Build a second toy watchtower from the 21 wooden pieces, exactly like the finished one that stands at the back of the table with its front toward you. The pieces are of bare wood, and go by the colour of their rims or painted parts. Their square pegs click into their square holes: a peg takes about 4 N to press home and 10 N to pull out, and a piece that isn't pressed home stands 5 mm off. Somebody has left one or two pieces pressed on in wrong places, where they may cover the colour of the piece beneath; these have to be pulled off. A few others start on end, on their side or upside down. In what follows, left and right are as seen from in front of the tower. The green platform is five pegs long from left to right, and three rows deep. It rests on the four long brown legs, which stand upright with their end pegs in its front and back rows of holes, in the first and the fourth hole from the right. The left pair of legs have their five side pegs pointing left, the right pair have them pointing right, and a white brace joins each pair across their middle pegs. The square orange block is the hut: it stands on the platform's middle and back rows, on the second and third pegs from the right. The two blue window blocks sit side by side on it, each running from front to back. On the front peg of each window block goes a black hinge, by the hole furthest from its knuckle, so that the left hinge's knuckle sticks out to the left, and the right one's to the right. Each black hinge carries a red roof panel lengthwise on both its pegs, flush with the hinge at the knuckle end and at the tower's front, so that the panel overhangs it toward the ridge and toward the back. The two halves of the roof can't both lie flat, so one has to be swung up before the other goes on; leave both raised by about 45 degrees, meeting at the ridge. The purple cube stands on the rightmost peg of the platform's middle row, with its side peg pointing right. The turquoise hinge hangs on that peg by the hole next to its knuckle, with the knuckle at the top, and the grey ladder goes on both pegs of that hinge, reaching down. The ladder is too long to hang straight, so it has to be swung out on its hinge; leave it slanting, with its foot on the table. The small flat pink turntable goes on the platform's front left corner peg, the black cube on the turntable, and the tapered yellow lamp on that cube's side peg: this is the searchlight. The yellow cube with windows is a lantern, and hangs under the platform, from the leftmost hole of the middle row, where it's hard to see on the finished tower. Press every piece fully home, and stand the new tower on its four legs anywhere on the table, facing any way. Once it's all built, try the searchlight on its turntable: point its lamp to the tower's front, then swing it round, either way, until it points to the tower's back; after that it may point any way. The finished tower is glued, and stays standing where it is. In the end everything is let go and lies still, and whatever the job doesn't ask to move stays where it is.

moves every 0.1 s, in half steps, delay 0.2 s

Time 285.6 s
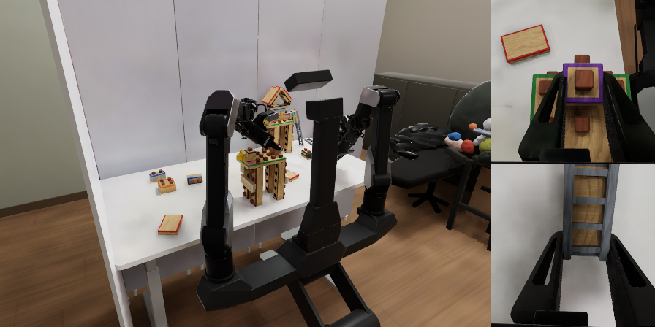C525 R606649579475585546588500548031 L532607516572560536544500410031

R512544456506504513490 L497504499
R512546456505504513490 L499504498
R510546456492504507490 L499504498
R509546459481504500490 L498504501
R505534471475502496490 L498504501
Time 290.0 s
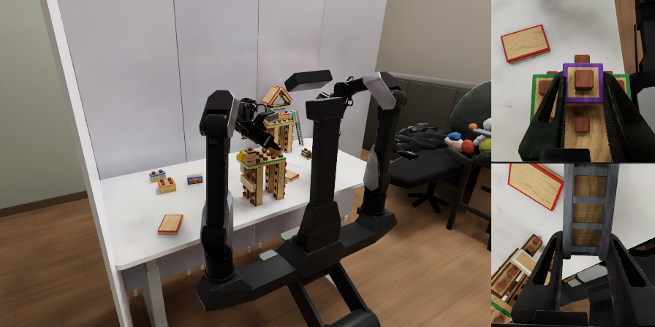C525 R579619549468595506588532464031 L532607516572560536544500410031

R450470471475518515490 L498504501
R450472471475518515490 L497504499
R450472471475518515490 L497504499
R450474471474518515490 L498504501
R451474468474518517490 L500504500
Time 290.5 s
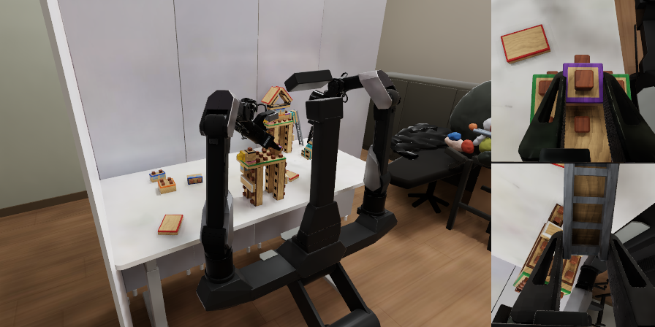C525 R569614541460591489575526439031 L532607516572560536544500410031

R451476468476518517490 L499504498
R451476468476518517490 L497504499
R451476468476518517490 L498504501
R453476467476518517490 L498504501
R453476467480514515490 L497504499
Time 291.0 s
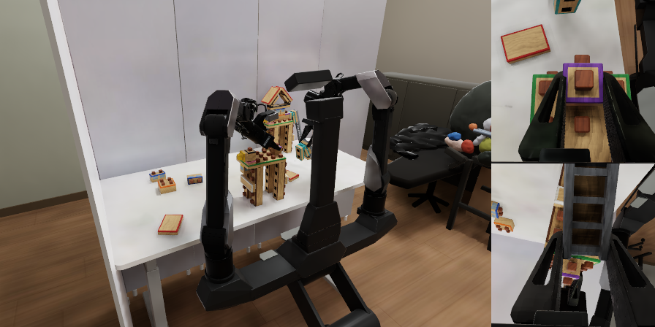C525 R559611533449583476559513420031 L532607516572560536544500410031

R458476470486510515490 L497504499
R464476476490506514490 L498504501
R472480480494502513490 L500504500
R474482486499502511490 L499504498
R476484487501500508490 L497504499
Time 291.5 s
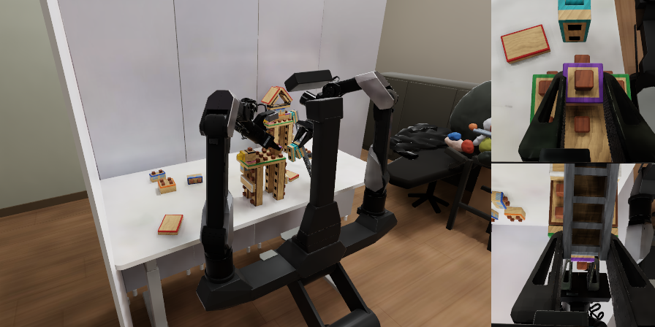C525 R551610527442575469547501412031 L532607516572560536544500410031

R477482489501498510490 L498504501
R478482491499500511490 L498504501
R478484491499500509490 L497504499
R480486490501500508490 L497504499
R483484493503498508490 L498504501
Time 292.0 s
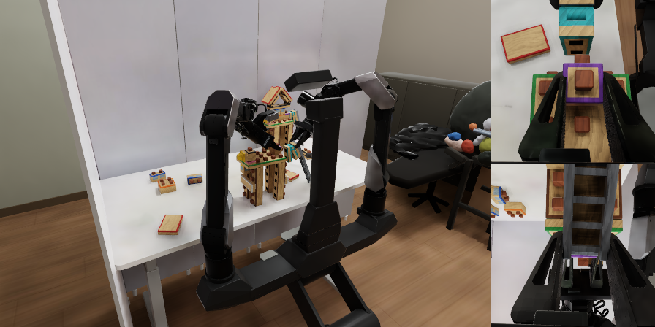C525 R548609525439573469545499411031 L532607516572560536544500410031

R488484496503498508490 L500504500
R491484499503498508490 L499504498
R492484501503498508490 L497504499
R492484501503498508490 L498504501
R492484501503498508490 L498504501
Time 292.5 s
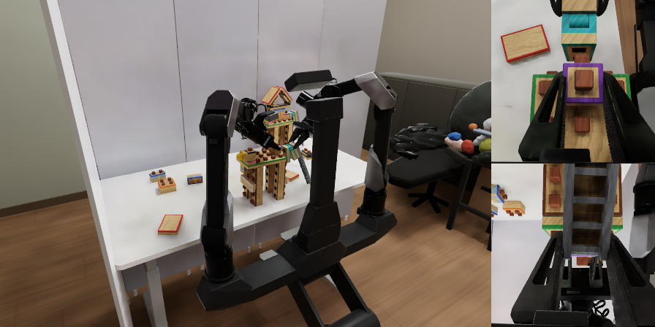C525 R546609523439573468544498410031 L532607516572560536544500410031

R494488500502498506490 L497504499
R496492499 L498504501
R497496499 L500504500
L499504498
L497504499
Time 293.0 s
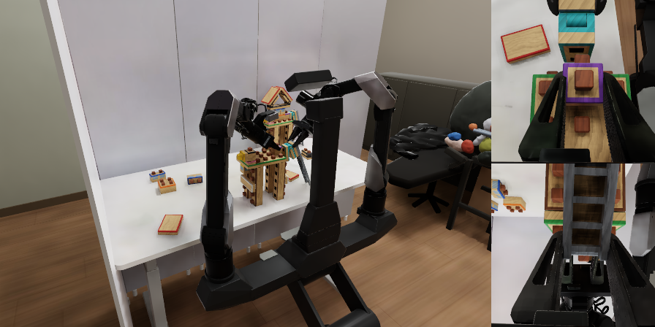C525 R545608524438572469545500411031 L532607516572560536544500410031

L498504501
L498504501
R500494494498500505490 L497504499
R499490485494500508490 L498504501
R501492489498500505490 L498504501
R502496495 L497504499
L497504499
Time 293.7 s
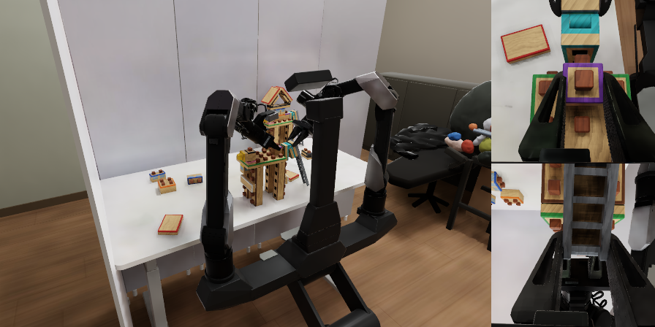C525 R545607522436569467545500411031 L532607516572560536544500410031

L500504500
L499504498
L497504499
L498504501
L498504501
R499504504500502500490 L497504499
R500508506 L497504499
R500506506 L498504501
R501504504 L500504500
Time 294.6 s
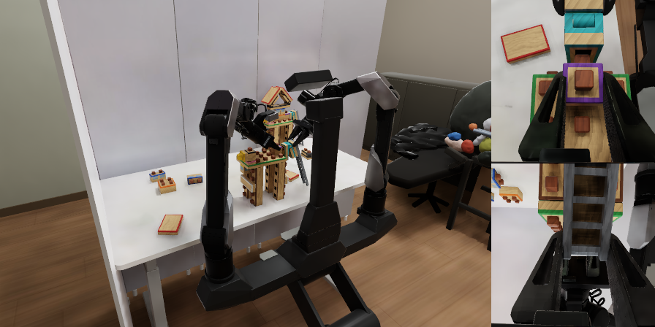C525 R545607522435568467546501411031 L532607516572560536544500410031

R496502501 L499504498
R491502499 L497504499
R489502498 L498504501
R489502498 L498504501
R493502498 L497504499
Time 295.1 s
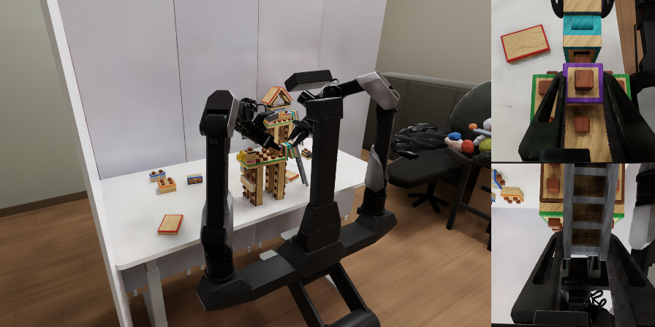C525 R544607522435568468545501411031 L532607516572560536544500410031

R496502499 L497504499
L499504498
L498504501
L498504501
L497504499
L497504499
L498504501
R497500499 L502500499
R494498496498498501490 L504494501502502499490
R491498492 L506494500
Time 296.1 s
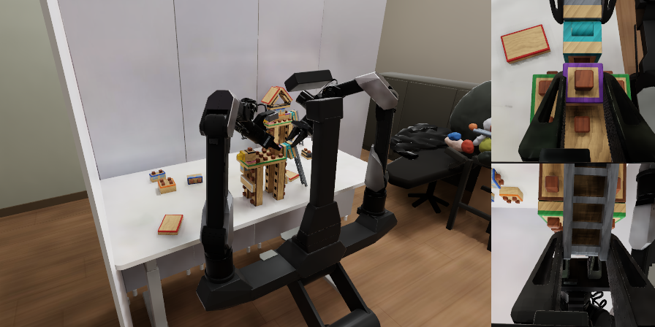C525 R543607521435568467545500411031 L532607516572560536544500410031

R491500492 L508492499503502497490
R488500489499496503490 L511492501503504497490
R485500488 L515490499505506496490
R485498486499494503490 L517488501505506496490
R484498484498494505490 L519488500505506496490
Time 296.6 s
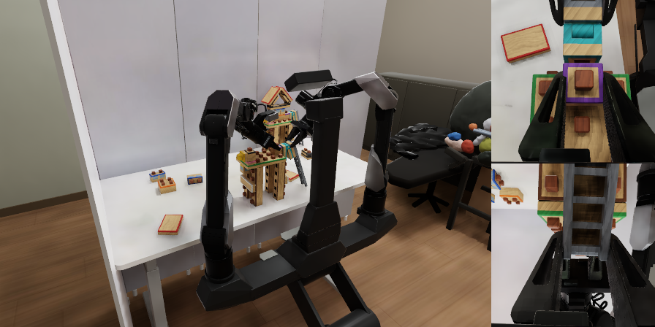C525 R543607521435569468545500411031 L532607516572560536545500410031

R485498486498494505490 L519488500505506496490
R489498487497494503490 L519490500505506496490
R494496494499496503490 L513492500503504497490
R497498497499498503490 L506494500501502497490
R496498495 L506494500
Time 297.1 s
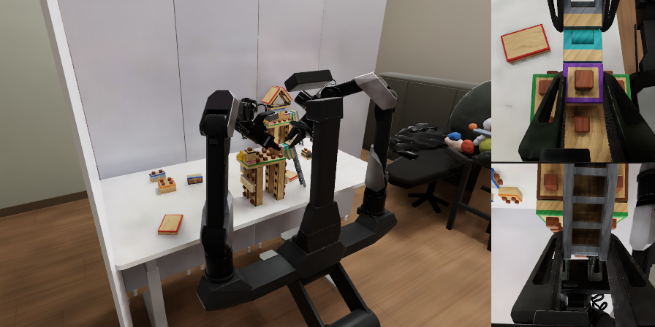C525 R542607520435569468545501411031 L532607516572560536545501410031

R499498498499500503490 L503496501502502499490
R501498504500500500490 L498500501500500500490
R501498504 L498500501
R506500504499502498490 L494500500500498500490
R508502504 L490502501
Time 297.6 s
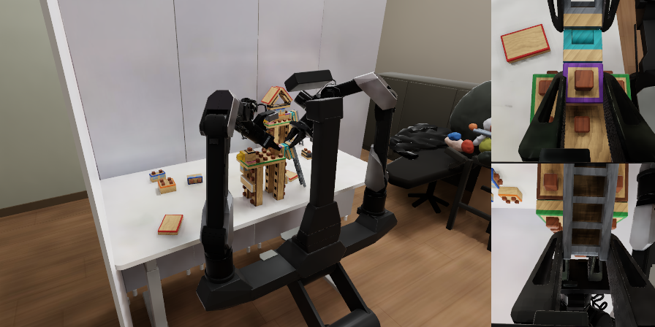C525 R542607520435569468545501411031 L532607516572560536544500410031

R508502504 L493500498
R508502504 L495500498
R506502504 L495500498
R506502504 L495500498
R505502502 L495500498
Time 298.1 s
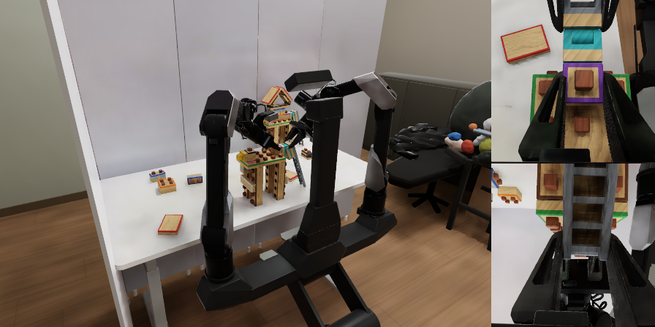C525 R542607521435569467546500411031 L532607516572559536544500410031

R506502504 L495500498
R505502502 L496500499
R505502502 L496500499
R502500499 L499498498
R499498496500500500490 L504494499503502501490
R499498498498500505490 L504494499
R497500499495498510490 L502494499
R500500500493500515490 L502496499
R501500502491500518490 L504494499
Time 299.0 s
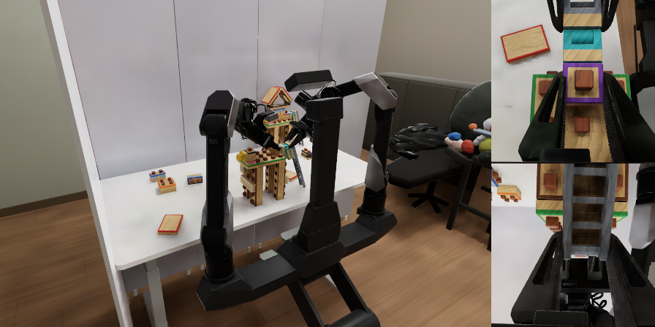C525 R542607520434567466546500411031 L532607516572559536544500410031

R501500502495500510490 L504494499
L504496499
L502496499
L500496500
L500496500
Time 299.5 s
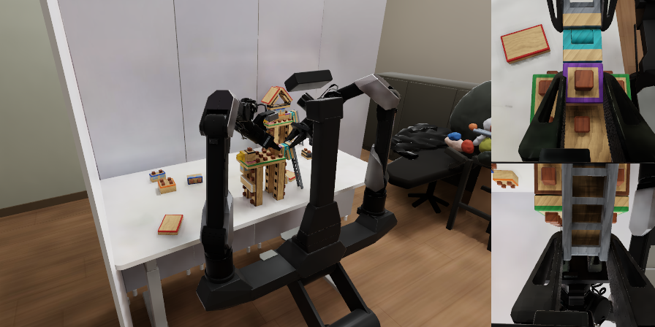C525 R542607520429560463546499411031 L532607516572560536544501410031

L500496500
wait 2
R500500500500500500521 L502498499500500500522
R500500500500500500521 L502498499500500500522
R500500500500500500518 L503498501499500498518
R501498496 L502494506
R501500496 L501496504
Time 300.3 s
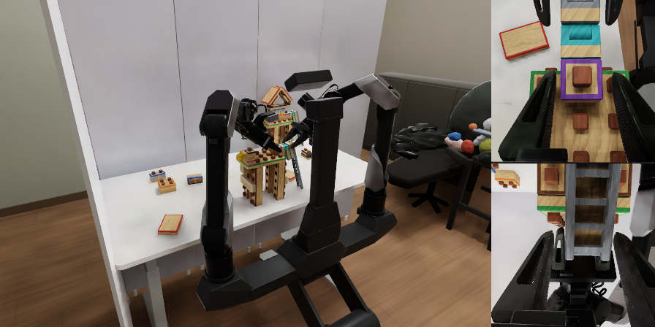C525 R542607521429560463546500411049 L531608515571561535544501410049

L503496501
hold
hold
hold
R515476507 L479474494500496500500
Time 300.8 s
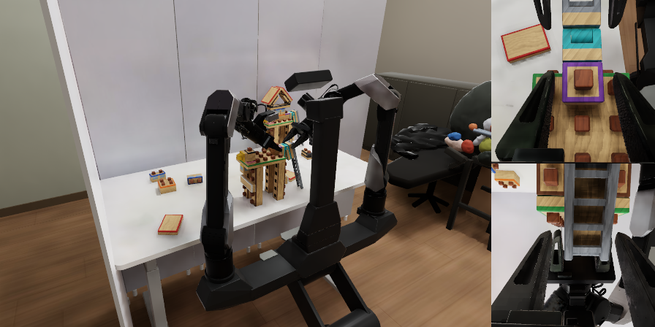C525 R542607521429560463546500411050 L532607516571560536544501410050

R531454517 L458450487498494501500
R539436527 L437436490498488501513
R542432530501504504500 L429436497501480502513
R527456523 L423456503497474503528
R510480516 L420470508494470502522
R502498506 L439482508494476502513
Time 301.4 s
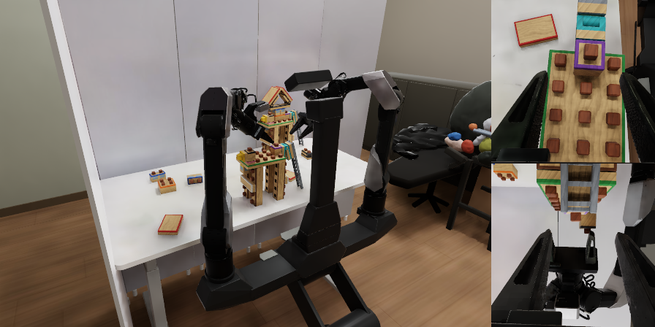C525 R549597524429560462547500412050 L521597513568562540552498414066

L439498508495476504513
L431508509493472504512
L437510507492476503507
L440520504492476503500
L434528506491472503500
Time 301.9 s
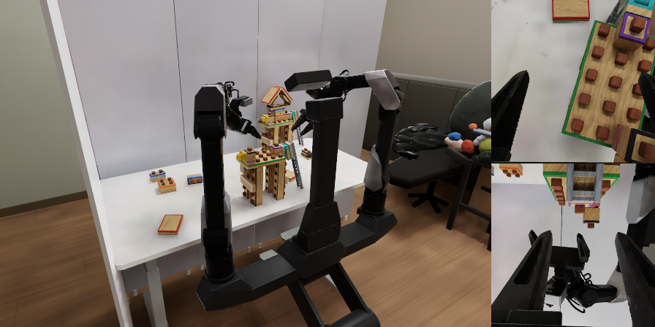C525 R550595525428559463546501411050 L505595516557565550569496428094

L438528504492474503500
L436530505492474503500
L432536504492472503500
L436534505492474503500
L438536504492476503500
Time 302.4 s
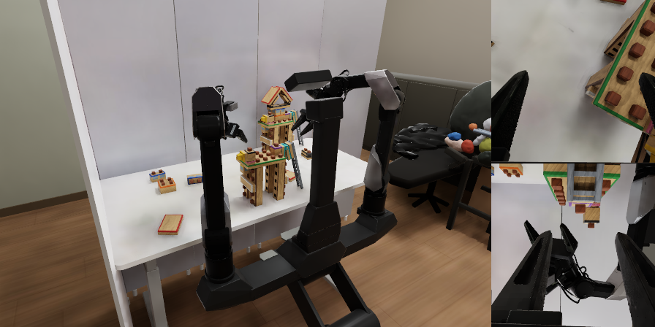C525 R550595525428559464546501411050 L491601517544569557583493444094

L434538506492474503500
L436538505491474503500
L436542505490474501500
L434544506490474501500
L436542503491474503500
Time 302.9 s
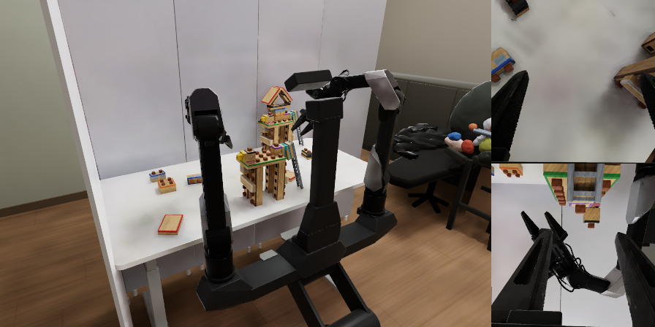C525 R550595525428559463546501411050 L476608519530573561593493464094

L437542502491474503500
L436544503492474503500
L436544505492474501500
L436546503490474501500
L434548504491474503500
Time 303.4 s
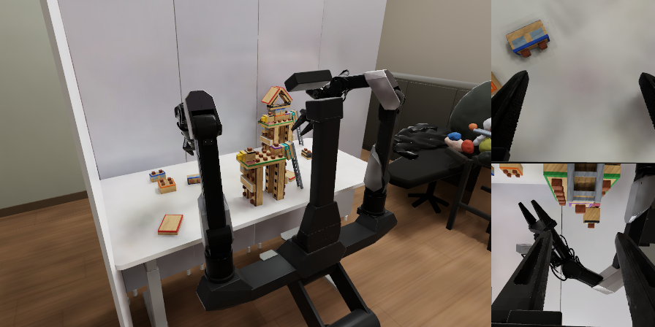C525 R550595525428559463546501411050 L461617521515577562599493485094

L437546502491474503500
L437548502490474501500
L436548505492474501500
L436546505492476503500
L438546504492476503500
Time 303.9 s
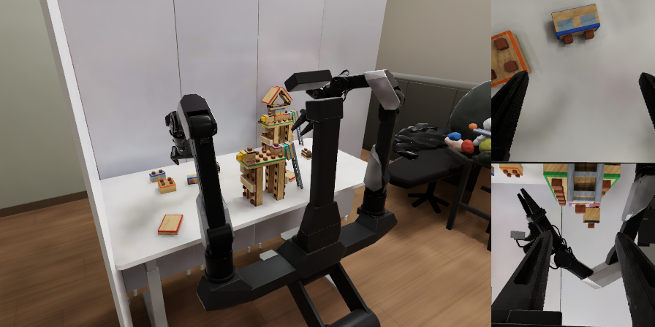C525 R550595525428559463546501411050 L446627522500581558600494508094

L436544505492474503500
L440540504492476503500
L459526503494484502500
L467520503496488501500
L468520505496488501500
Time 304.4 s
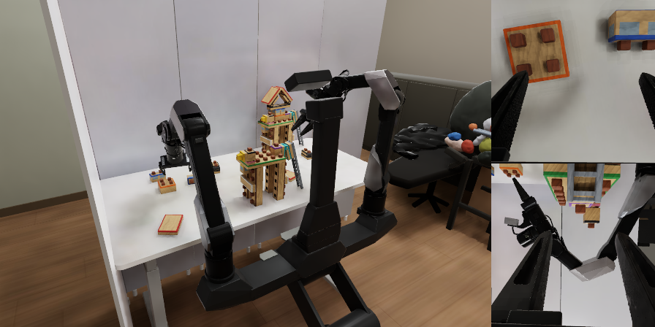C525 R550595525428559463546501411050 L432638523488585551596497527094

L467518503496488501500
L473518501496490501500
L477514500499492503500
L479510501499492503500
L481510500498492501500
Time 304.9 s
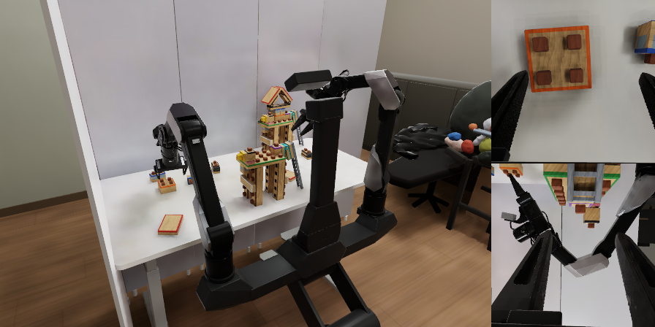C525 R550595525428559463546501411050 L426642524483586548593498535094

L484510501498494501500
L483510499498494501500
L485510499498494501500
L489506499
L496502499
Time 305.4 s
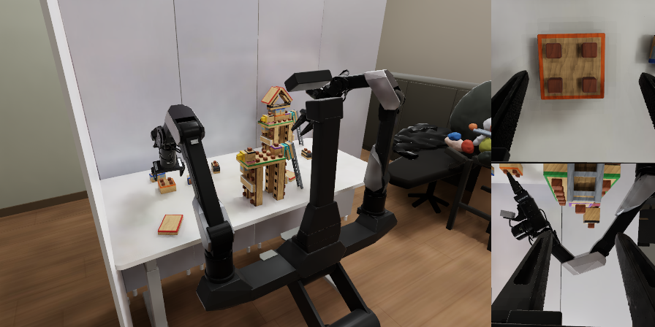C525 R550595525428559463546501411050 L423644525480586546592499540094

L496500499
L496500499
L497500499
L497500499
hold
L494514500
L492530501
L494542502
L499546503
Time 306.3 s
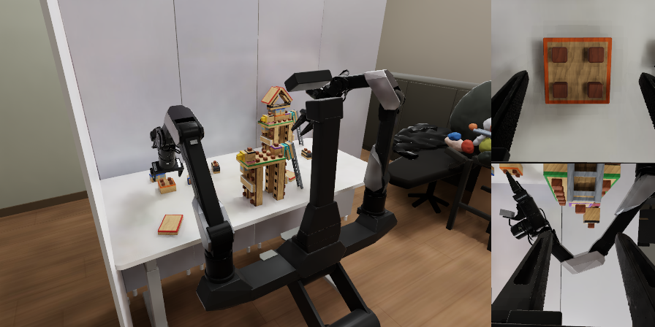C525 R550595525428559463546501411050 L421645525479586547591500541094

L501536502
L500528500
L501516497497500499460
L501508497497500499460
L501504497497500499460
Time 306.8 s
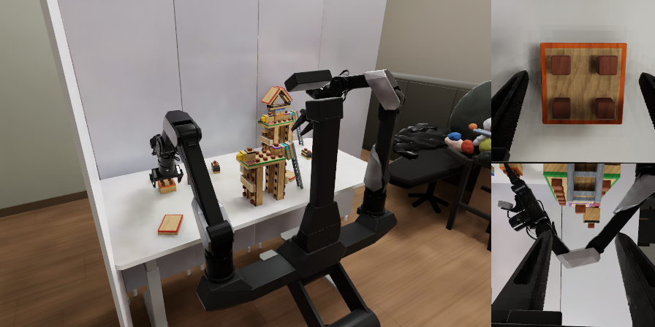C525 R550595525428559463546501411050 L420652526479586546591500542088

L501502497500500500460
L501502497500500500460
L501502497500500500460
L514468497500506500490
L527434497500512500490
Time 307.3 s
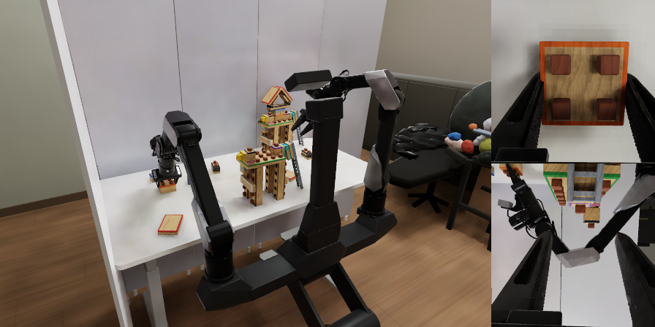C525 R550596525428559463546501411050 L420653526479586546591500542063

L547412496500522500490
L557400506507528502490
L577406501505536502490
L586412498505538502490
L592414498504540501490
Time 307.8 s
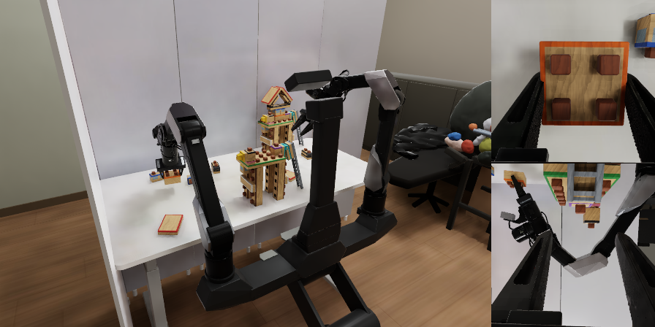C525 R550596525428559463546501411050 L429640524487588546596499529063

L594414495504540501490
L592418496505540502490
L594422495505542502490
L595428495504542501490
L595432495504542501490
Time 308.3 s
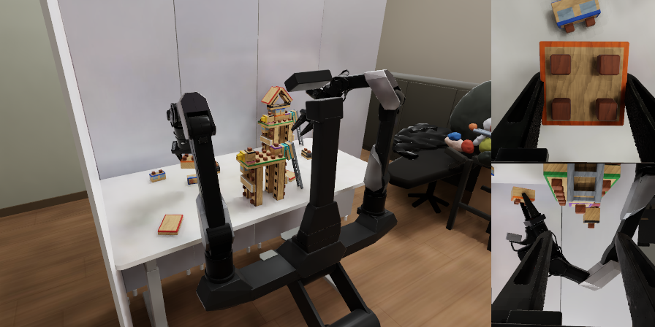C525 R550596525428559463546501411050 L450622521503588548600499496063

L587444496504538501490
L579452496504534501490
L563462498504528501490
L564466497504528499490
L572466494502532499490
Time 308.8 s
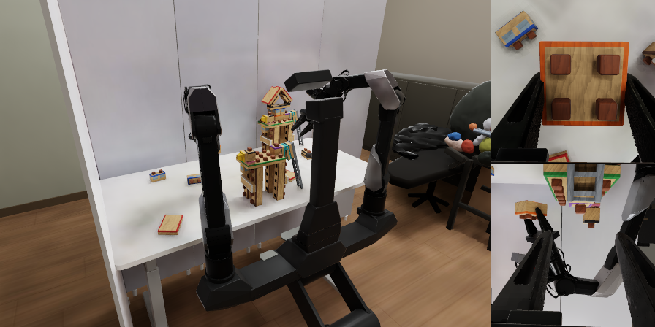C525 R550596525428559463546501411050 L469610519517587545594499466063

L564472495502528499490
L566474496504528501490
L572478494503532501490
L564480495502528499490
L564484497504528499490
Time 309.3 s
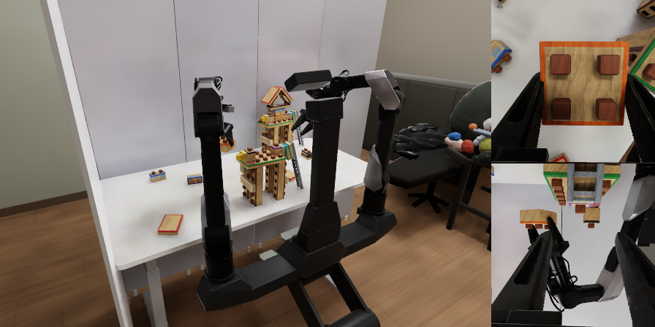C525 R550596525428559463546501411050 L484603517527587541584500446063

L572484494504532499490
L565486493502528499490
L565488493502528499490
L570490493502532499490
L564492495502528499490
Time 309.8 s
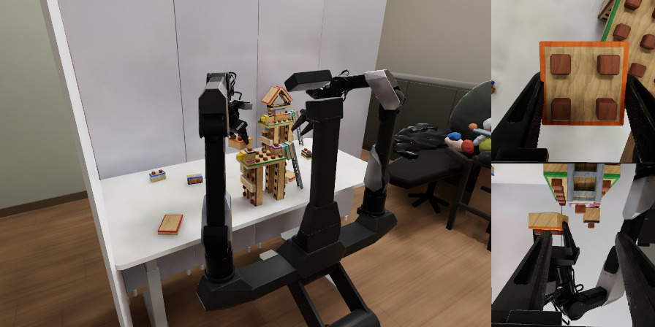C525 R550596525428559463546501411050 L498601515536587534570500428063

L554496496502524499490
L547500495502522499490
L545500495501520497490
L537500496501516497490
L528504497502512499490
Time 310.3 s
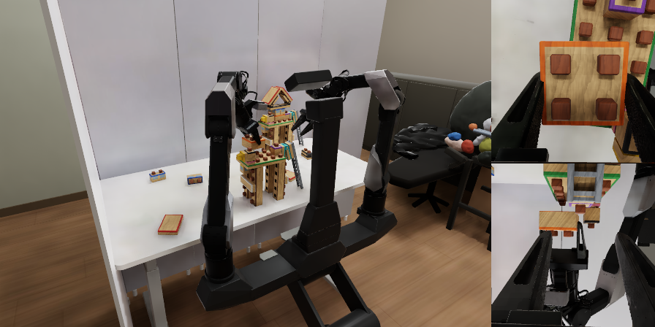C525 R550596525428559463546501411050 L511600514542587526554500416063

L522508497502508499490
L518510496502508499490
L515508495502508499490
L518506496504508499490
L518506496504508499490
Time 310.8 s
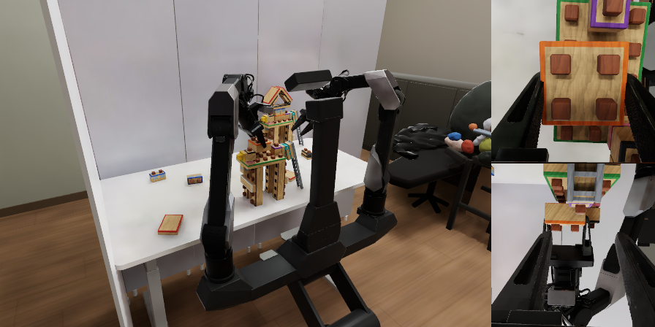C525 R550596525428559463546501411050 L516603513543587523548499412063

L515504495502506499490
L509500497
L508498497
L506496498
L506496498
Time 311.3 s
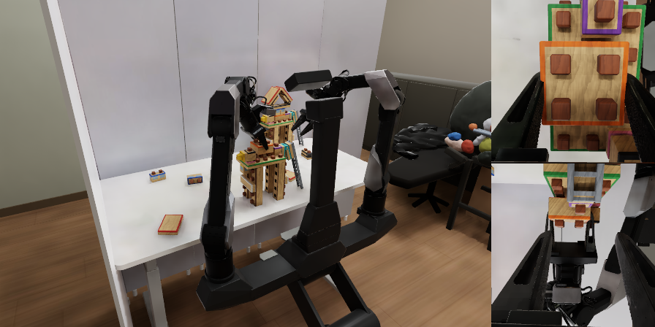C525 R550596525428559463546501411050 L518604513544587522545500411063

L504496499
L504496499
L504496499
L504498499
hold
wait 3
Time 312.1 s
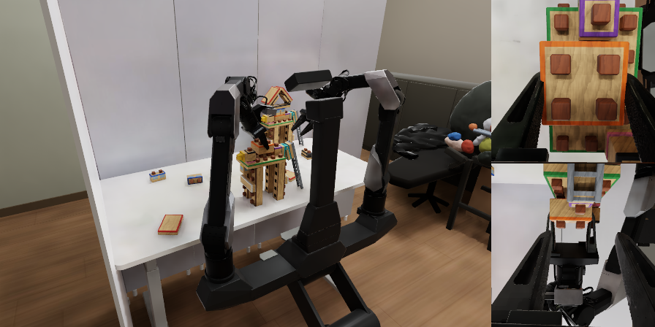C525 R550596525428559463546501411050 L518604512545587522544500410063

L501504504
L503508509
L503510509497498499490
L502506506
L501504504
L499504503
L498506501502500499490
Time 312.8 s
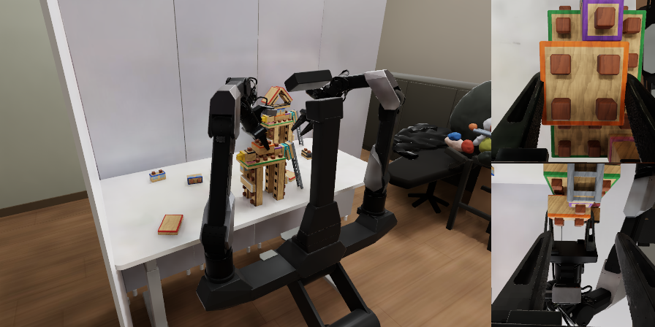C525 R550596525428559463546501411050 L519605514545587522544500410063

L498508501
L497510499
L497506499
L497506499
L498504501
